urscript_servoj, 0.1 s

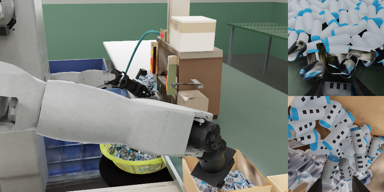R joints -32 -74 47 80 22 32 38, 607 -541 67, 43 31 -84, 69 49 53, 32. L joints -6 17 -12 -108 35 36 -38, 584 251 14, 82 21 -54, 25 -97 0, 33. Camera 297 -1098 527, 18 92 -35, 98 -19 0
servoj([-0.5548, -1.2976, 0.8244, 1.3904, 0.3789, 0.5628, 0.6621]) # right
rq_move(165) # right
servoj([-0.0964, 0.2917, -0.2113, -1.8837, 0.6088, 0.6202, -0.6700]) # left
rq_move(161) # left

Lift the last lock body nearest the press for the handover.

servoj([-0.5582, -1.3130, 0.8182, 1.4091, 0.3582, 0.5494, 0.6929]) # right
rq_move(162) # right
rq_move(255) # left
